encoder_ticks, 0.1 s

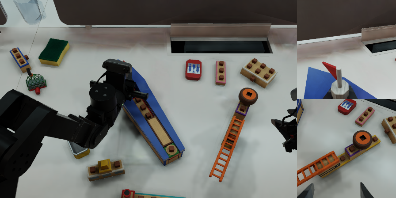R joints -21 67 54 -37 -38 -39, 324 -307 189, 65 40 -65, 53 -85 1, 50. L joints -28 126 63 58 -13 0, 525 69 93, 96 -25 -15, -25 -97 0, 15. Camera -3 -8 719, 57 2 -82, 3 -100 0
1815,2813,2658,1625,1621,1606,50,1727,3477,2763,2705,1896,2049,15

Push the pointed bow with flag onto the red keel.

1815,2813,2658,1625,1621,1606,51,1715,3474,2760,2694,1931,2050,0
